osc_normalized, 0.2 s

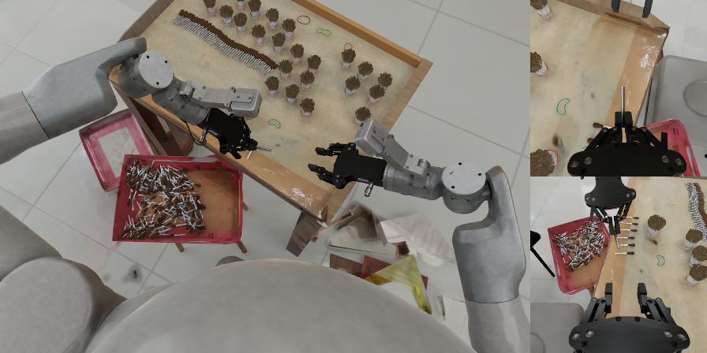R 395 52 121, 0 89 -45, 100 0 0, 31. L 378 197 92, 13 -66 -73, -98 -20 0, 4. Camera 114 41 791, 29 13 -95, 42 -91 0

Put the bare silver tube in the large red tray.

[-0.018, 0.060, -0.030, -0.010, 0.001, 0.037, 0.12, -0.001, -0.057, 0.010, -0.012, -0.002, -0.063, 1.00]
